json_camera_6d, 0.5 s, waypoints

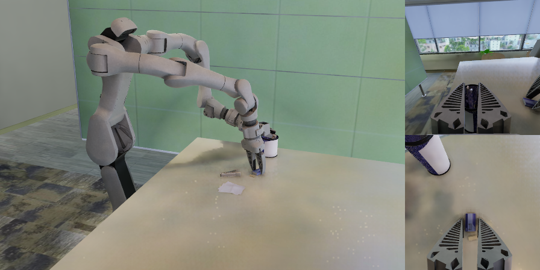R 249 153 1965, 20 85 48, 64 26 -72, 44. L 333 -7 2135, 86 40 -32, -46 34 -82, 38. Camera 838, 0 -94 -34
{"right": {"position": [0.249, 0.153, 1.965], "rotation": [0.738, -0.456, 0.497, 0.644, 0.257, -0.721], "gripper": 0.044}, "left": {"position": [0.333, -0.007, 2.135], "rotation": [0.218, -0.855, -0.471, -0.459, 0.336, -0.822], "gripper": 0.038}}

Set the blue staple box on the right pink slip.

{"right": {"position": [0.249, 0.153, 1.965], "rotation": [0.742, -0.455, 0.492, 0.640, 0.264, -0.722], "gripper": 0.030}, "left": {"position": [0.333, -0.008, 2.134], "rotation": [0.218, -0.855, -0.471, -0.459, 0.336, -0.823], "gripper": 0.045}}
